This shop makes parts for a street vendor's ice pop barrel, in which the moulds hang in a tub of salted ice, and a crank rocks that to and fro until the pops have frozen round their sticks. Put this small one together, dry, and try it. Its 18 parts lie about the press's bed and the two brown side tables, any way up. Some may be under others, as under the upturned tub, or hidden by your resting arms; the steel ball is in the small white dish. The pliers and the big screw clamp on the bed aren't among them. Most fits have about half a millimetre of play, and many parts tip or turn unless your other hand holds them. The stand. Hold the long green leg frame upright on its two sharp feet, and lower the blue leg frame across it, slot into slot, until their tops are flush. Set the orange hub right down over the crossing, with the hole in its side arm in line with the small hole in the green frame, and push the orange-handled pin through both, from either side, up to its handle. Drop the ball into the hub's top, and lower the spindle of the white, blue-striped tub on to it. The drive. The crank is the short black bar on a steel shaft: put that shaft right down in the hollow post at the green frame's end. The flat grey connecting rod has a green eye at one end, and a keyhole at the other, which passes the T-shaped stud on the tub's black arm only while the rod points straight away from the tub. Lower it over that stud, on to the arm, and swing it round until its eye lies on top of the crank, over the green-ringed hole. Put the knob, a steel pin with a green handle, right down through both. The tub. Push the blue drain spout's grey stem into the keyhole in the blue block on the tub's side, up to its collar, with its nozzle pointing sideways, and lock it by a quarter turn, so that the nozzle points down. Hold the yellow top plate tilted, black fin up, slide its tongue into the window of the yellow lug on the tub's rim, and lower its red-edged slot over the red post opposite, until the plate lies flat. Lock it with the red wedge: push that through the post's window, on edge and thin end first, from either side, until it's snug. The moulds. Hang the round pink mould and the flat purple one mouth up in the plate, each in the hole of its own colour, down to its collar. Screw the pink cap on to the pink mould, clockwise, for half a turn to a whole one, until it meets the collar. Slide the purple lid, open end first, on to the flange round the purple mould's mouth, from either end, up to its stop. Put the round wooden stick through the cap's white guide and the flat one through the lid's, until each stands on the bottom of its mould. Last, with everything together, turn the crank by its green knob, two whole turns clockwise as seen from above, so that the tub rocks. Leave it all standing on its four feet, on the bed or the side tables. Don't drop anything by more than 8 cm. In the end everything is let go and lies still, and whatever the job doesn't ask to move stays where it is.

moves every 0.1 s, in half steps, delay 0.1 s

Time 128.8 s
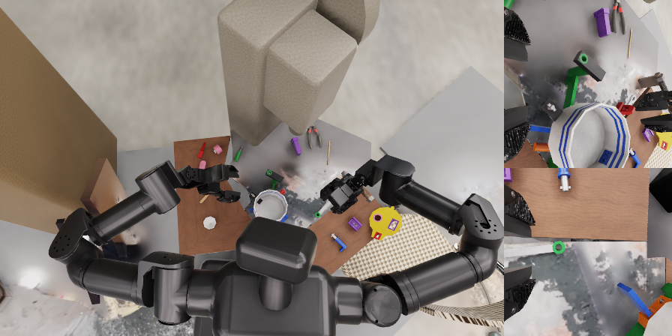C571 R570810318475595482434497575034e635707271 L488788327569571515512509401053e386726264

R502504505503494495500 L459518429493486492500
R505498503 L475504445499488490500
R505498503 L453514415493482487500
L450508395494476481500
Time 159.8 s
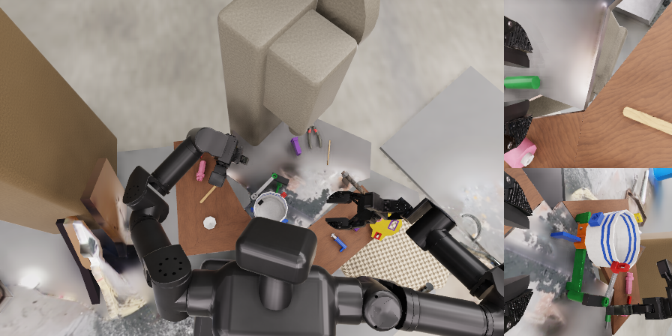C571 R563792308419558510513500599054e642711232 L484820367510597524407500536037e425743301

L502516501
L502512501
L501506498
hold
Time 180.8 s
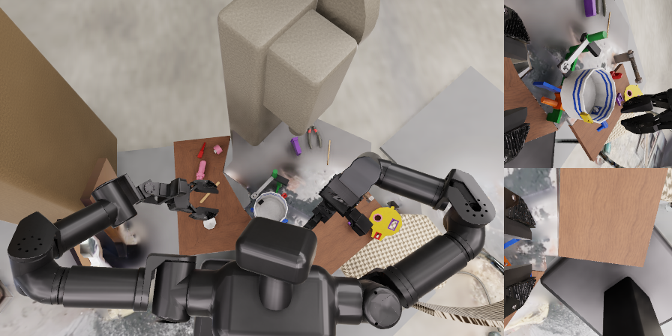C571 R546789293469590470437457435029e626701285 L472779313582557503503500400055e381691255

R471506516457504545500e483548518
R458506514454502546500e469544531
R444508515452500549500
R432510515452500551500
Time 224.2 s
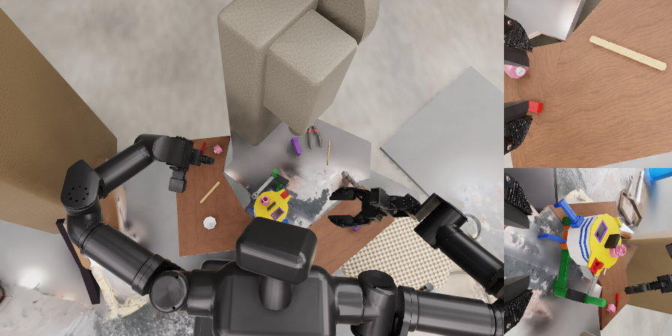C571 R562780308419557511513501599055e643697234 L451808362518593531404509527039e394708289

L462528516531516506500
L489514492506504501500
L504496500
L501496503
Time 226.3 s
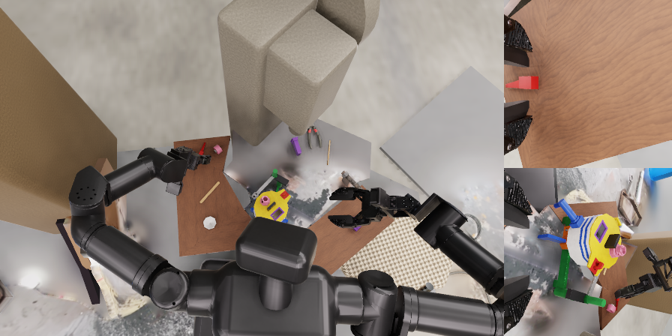C571 R562780308419557511513501599055e643697234 L447821371516587546406499535039e395714289

L501504498500500500461
L500504496500502500470
L499502497500502500487
L499502497500500500487
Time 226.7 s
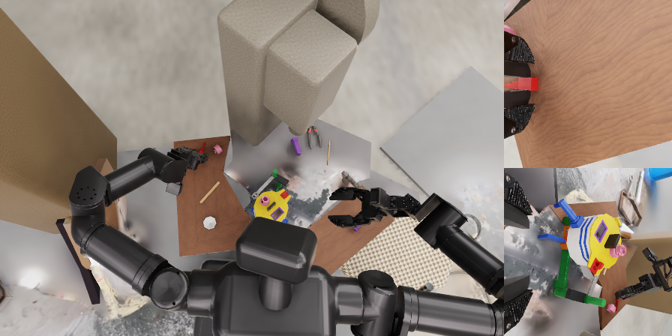C571 R562780308419557511513501599055e643697234 L447821372517587547407499535014e395714289

L499502497500500500487
hold
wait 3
R483482502524484493493 L503472495
R467464502546468487493 L505442491497502496490
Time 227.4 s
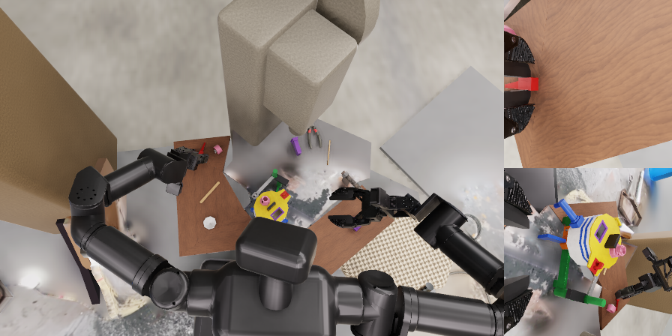C571 R562780308419558511511497599054e643697234 L447821371516587546407499536014e394713288

R435450503555462487487 L522420473496508486490
R416452504553464486490 L536414451495514477490
R392452502550464488488 L544418433492518473490
R383454504545468488492 L544418433493518471490
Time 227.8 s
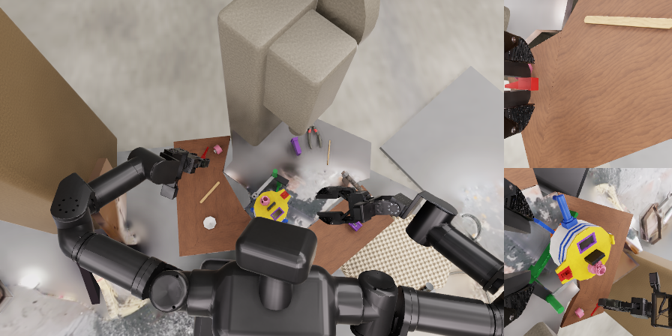C571 R549772309423563513484462591043e643699236 L452808360529587539410511542014e389709281

R377458503542472491490 L544418433491520470490
R375460502538474493493 L542420432490518472490
R376466501533476493494 L541420434492518473490
R379468500532476492500 L543420430493518471490
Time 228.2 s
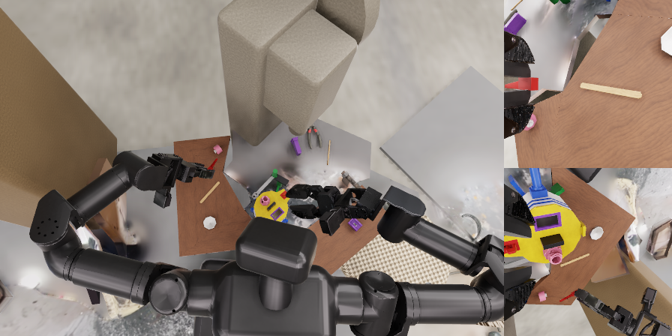C571 R525765310425565516464441572033e641711249 L461794344552582526421533552014e384706270

R377470499529478493500e446570628 L540420431493518471490
R377474499526480494500e428554636 L540420431492518473490
R380478498524480493500 L540422431492518473490
R381480496522482494500 L543422430492518473490
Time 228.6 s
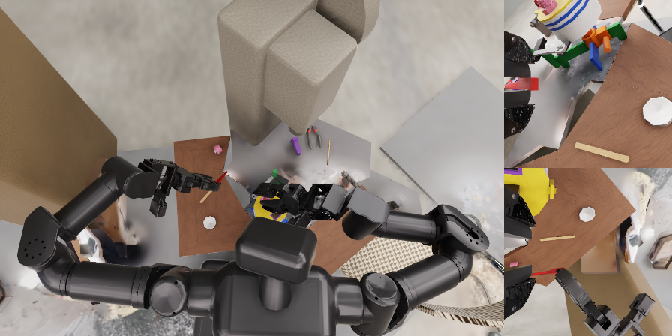C571 R500760311426565519452430552031e630726273 L470780327570571511438552558014e381706261

R432490499512490495500 L541424429492518473490
R480500498 L541422429493520471490
R504504505 L523452462498512483490
R502504501 L506482494
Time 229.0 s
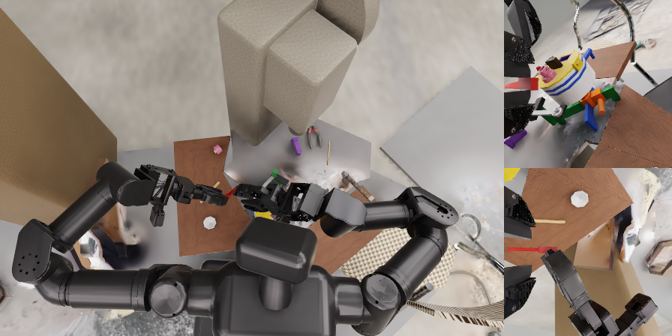C571 R488757311427565520447427543031e618730287 L478766312583556496457567561014e380707255

R502504501 L499494506
L500496504
L500496504
L500494504
L500494504
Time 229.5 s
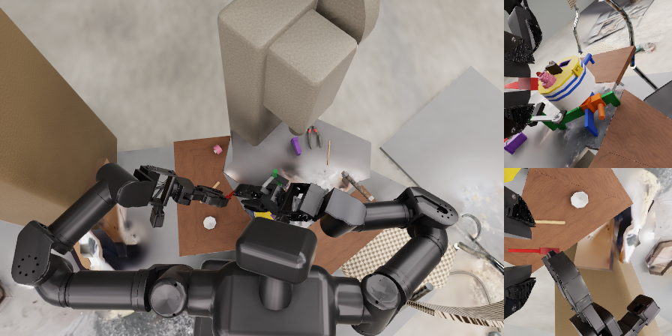C571 R488758311427565519447427543031e618730287 L478765312583556496458567561014e380707254

L501498503
hold
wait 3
R486510504
R474520506502502501500
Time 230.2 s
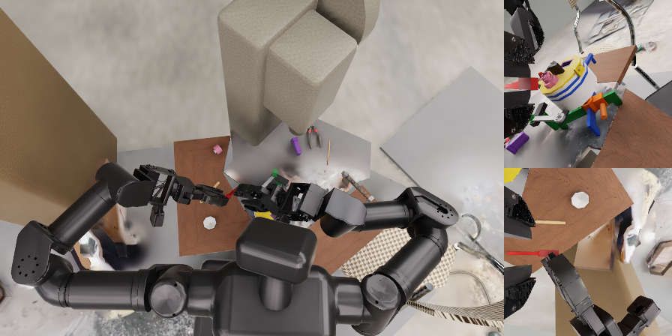C571 R488758311427565520447427544031e618730287 L478765312583555497458566562014e380707254

R470522502
R481514497
R485512499
R483510502
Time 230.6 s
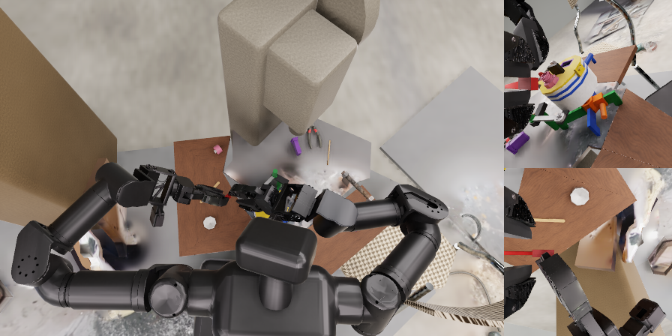C571 R484762312427565521447427543031e614732290 L478765312583555497458566562014e380707254

R484512500500500500500
R486510501
R487508499
R486508501
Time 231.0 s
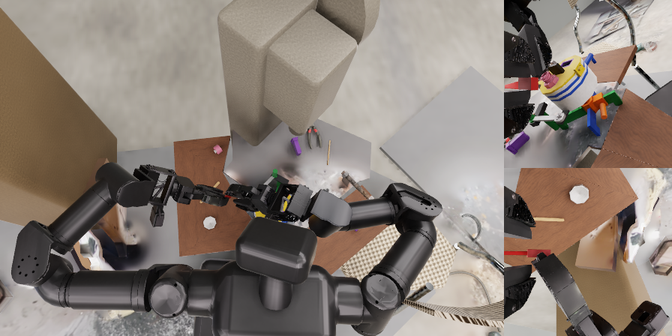C571 R482764313427565521447427543031e611733291 L478765312583556497458566562014e380707254

R486508501
R491504500
R496500498
R497500496500500500470
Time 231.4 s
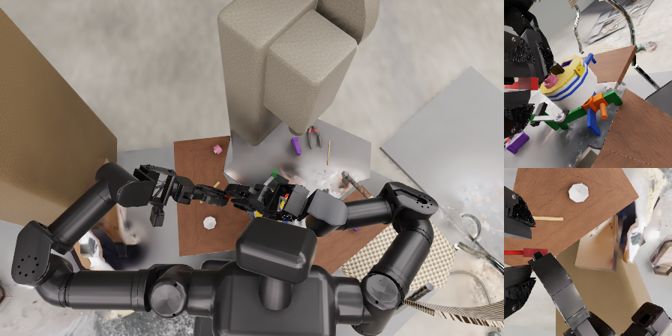C571 R480765313427565521447427543031e610734292 L478765312583556497458566562014e380707254

R497500496500500500470
R496498495500500500478
R497498494500498500492
R498498495500498500492
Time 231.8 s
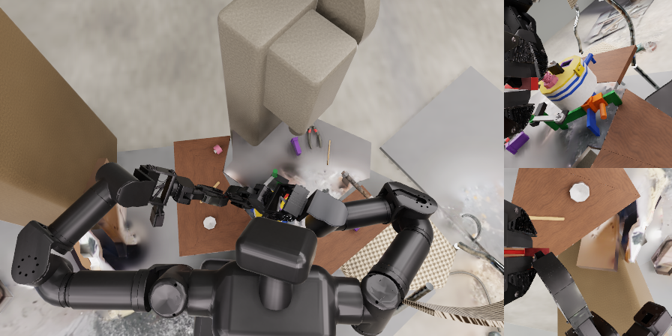C571 R480765314428565522447427544009e610734292 L478765312583556497458566562014e380707254

R497498496500498500492
R497498496
R497498496
R497500496
R497500496
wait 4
L499498502500500500517
L499498502500500500517
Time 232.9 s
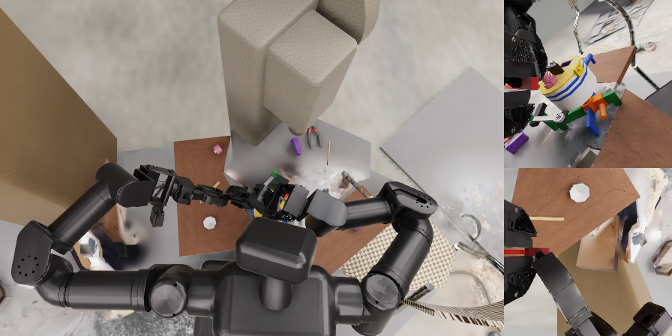C571 R480765313428566522447427544009e610734292 L478765312583555496458567562015e380707254

L499500502500498500515
R503500504 L501498503500500500507
R503500504
R503500504
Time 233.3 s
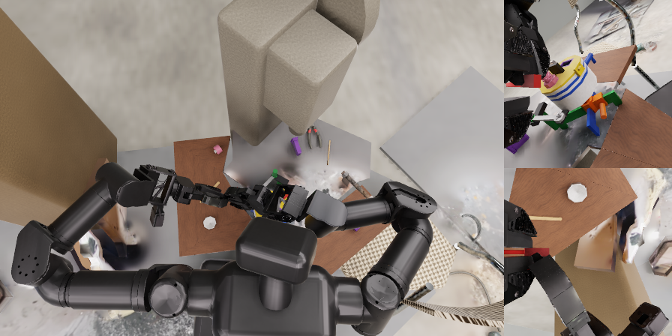C571 R479765313427565521447427543009e609734292 L478765312583556496458567562029e380707254

hold
hold
L484488500
L468478501
L456474505
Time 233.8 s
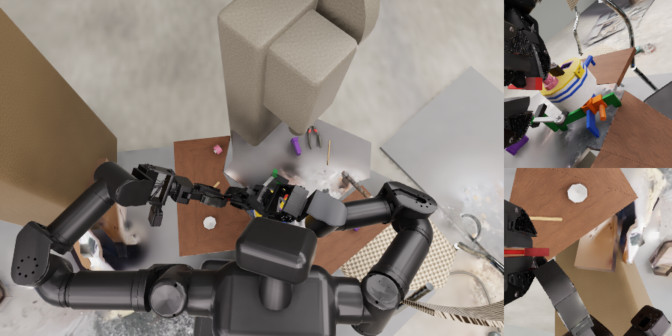C571 R480765313427565521447427543009e609734292 L476763312583555496459567562030e379707253

L454472505
L470482504
L489494503
hold
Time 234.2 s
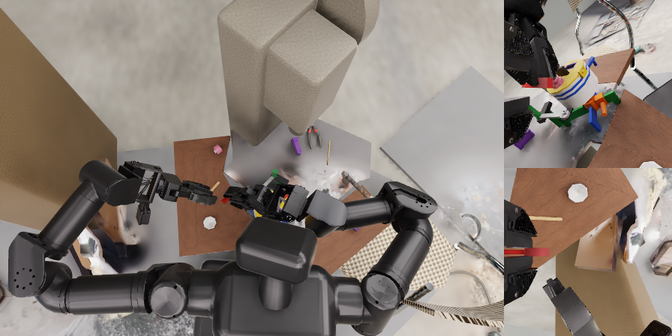C571 R480765313427565521447427543010e610734292 L470759313583555496458567562030e379708249

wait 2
R512500507480510516492 L510510465478482499500
R525500516459520532492 L522518430455466496500
R541502529449528534492 L531524410444462490500
R542500532447528530492 L531526414442464489500
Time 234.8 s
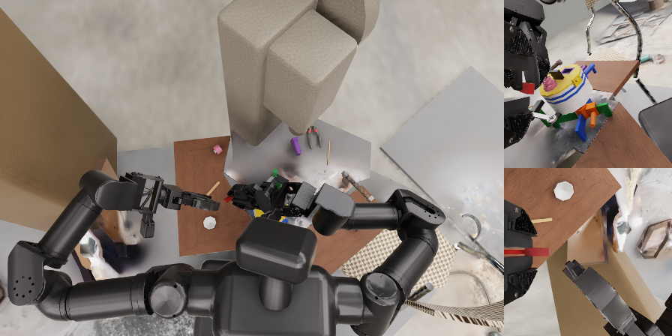C571 R483765314421559516461431561010e615738284 L472761305584553499451577541030e379709243

R546500537446530523492 L530526421442464489500
R551506540446534516492 L530526425441464491500
R555510541450538504492e519492483 L531526428440464490500
R556512540452542496492e509488500 L531524430439466487500
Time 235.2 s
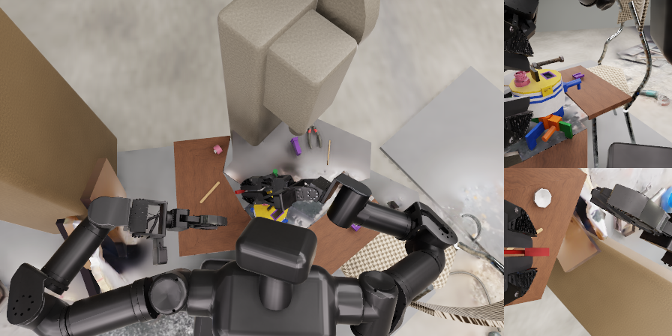C571 R492766319416552511487459590009e621741275 L478765290588548502453588494030e380711230

R551512540458544489492 L532524438439468487500
R549514536461548483492 L532526442438468489500
R541514529468550480492 L533526448438468489500
R540514531471552477492 L534524450439470487500
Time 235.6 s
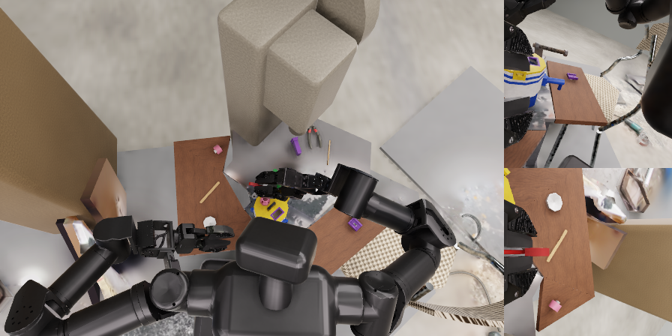C571 R504771326427565519517490598009e618742278 L484770279591541505467579448030e382708221

R535520528473554478492e412528557 L534524455437472486500
R536524531476556478492e479456555 L534524459437472486500
R543538533475568470492e514416553 L534524464437474486500
R552548533471580466492e514412553 L535522469436474483500
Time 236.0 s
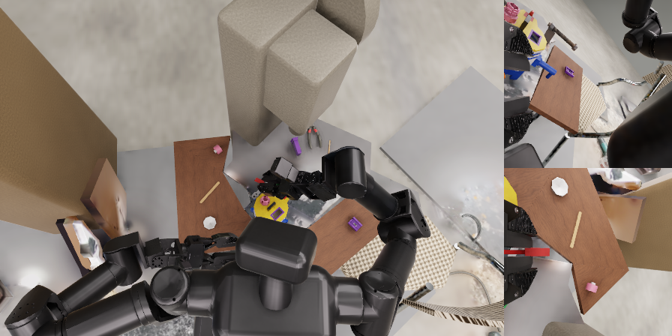C571 R507774329441575528542500591009e607746286 L491774272593535508488551415030e382706220

R570552518474574465492e521428532 L535522478436476483500
R581554501477560467492e528446511 L537522479436478483500
R557538495486532479492e521468503 L535522485436478483500
R516514495497508494492 L534524489435480485500
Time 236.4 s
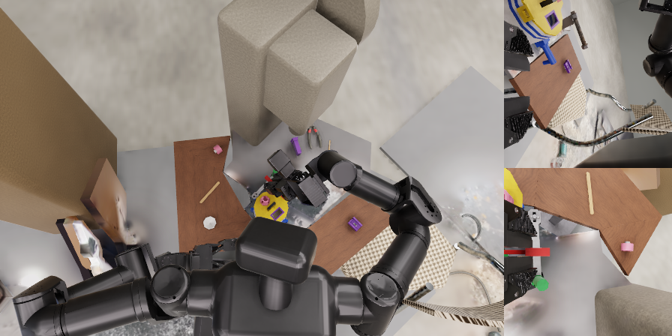C571 R516781330465587535572502569009e610736291 L498778270595528512509509401030e380708229

L532526495436482483505
L534524500437482481505
Re505484503 L534526505436484483500
Re507482504 L536524509436484483500
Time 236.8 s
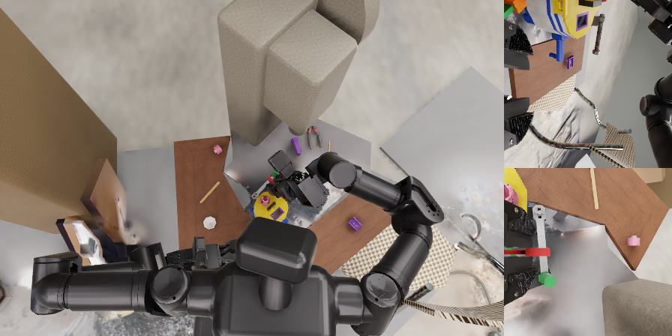C571 R517781330467588534574501568010e611734291 L504782271597522515522463410033e380715248

L536524513437486481500
L535526515435488481500e542548603
L536526522436488479500e542544582
L536524526438488480500
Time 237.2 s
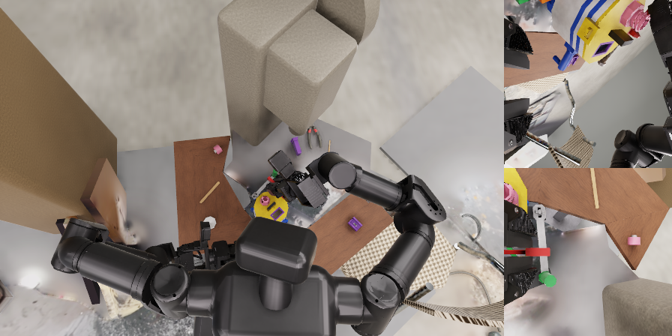C571 R517781330467588535574501568010e612733291 L511787276597515518523424439034e386723269

L537524536436490479500
L539520542436490479500
Re505484503 L539520549439490478500
Re505484503 L539518553439492478500
